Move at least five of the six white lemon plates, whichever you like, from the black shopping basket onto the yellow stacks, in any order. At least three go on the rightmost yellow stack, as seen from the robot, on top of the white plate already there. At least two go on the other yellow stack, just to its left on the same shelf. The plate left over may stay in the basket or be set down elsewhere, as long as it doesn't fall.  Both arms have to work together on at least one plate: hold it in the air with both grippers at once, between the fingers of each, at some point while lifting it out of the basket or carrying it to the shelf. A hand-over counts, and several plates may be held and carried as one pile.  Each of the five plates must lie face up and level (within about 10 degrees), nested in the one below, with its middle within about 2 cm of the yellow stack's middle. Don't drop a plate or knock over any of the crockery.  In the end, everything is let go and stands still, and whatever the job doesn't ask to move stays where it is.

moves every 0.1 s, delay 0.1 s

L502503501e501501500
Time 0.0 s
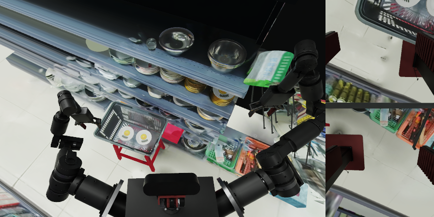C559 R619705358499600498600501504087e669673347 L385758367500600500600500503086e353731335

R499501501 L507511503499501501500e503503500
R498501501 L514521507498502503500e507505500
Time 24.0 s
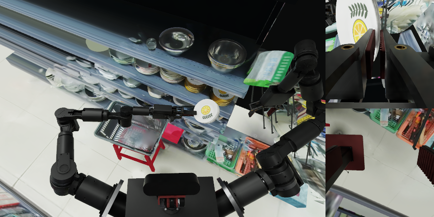C559 R619705358499600498600501504087e669673347 L541710367599514501486599501006e370699358

hold
hold
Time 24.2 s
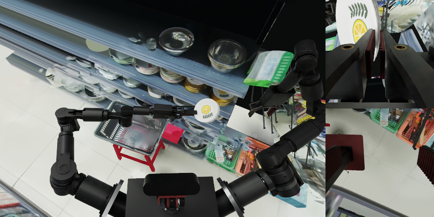C559 R619705358499600498600501504087e669673347 L541710367599514501486599501006e370699358

hold
R495499501501500501500e501499499
R482496505503502505500e502495497
R465491508505504511500e504489494
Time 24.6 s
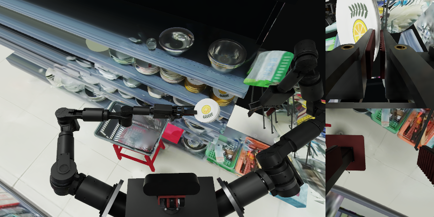C559 R616705359497600499600503503087e670672347 L541710367599514501486599501006e370699358

R450485510506504515500e505484492
R441480509506504516500e504479491
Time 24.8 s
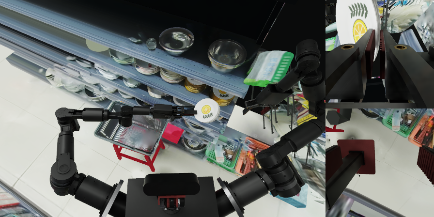C559 R604701361484599504599516500087e671669345 L541710367599514501486599501006e370699358

R437475507506504517500e502477491
R438472504505503517500e501478492
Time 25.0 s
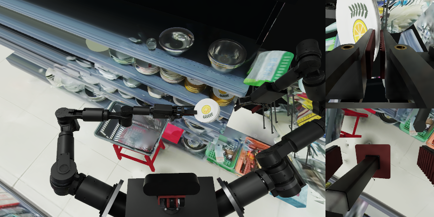C559 R594698362474596508597526498087e671666344 L541710367599514501486599501006e370699358

R444474501504502515500e500480493
R456479499503501511500e499483495
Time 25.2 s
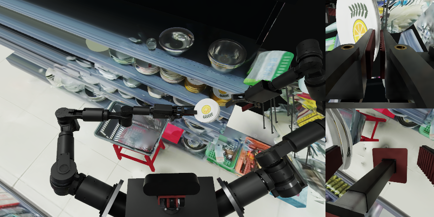C559 R581692363463592512592538497087e671662342 L541710367599514501486599501006e370699358

R473486498501500507500e499488496
R490494499e499495499
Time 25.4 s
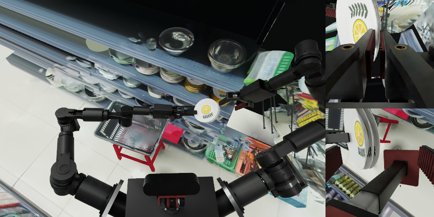C559 R572688362456589513589545497087e671659342 L541710367599514501486599501006e370699358

R498499499
hold
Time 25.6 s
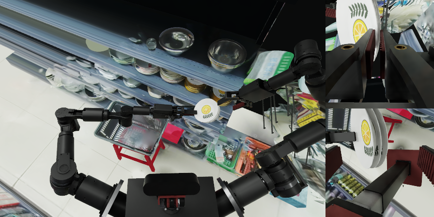C559 R571687362455588513589546497087e671658341 L541710367599514501486599501006e370699358

hold
hold
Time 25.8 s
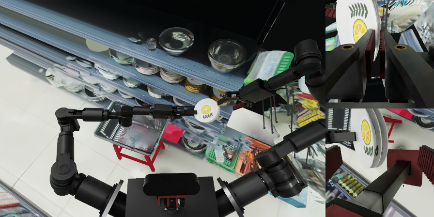C559 R571687362455588513589546497087e671658341 L541710367599514501486599501006e370699358

R498505501500500500460
R496511502500500500460
R496511501500500499467
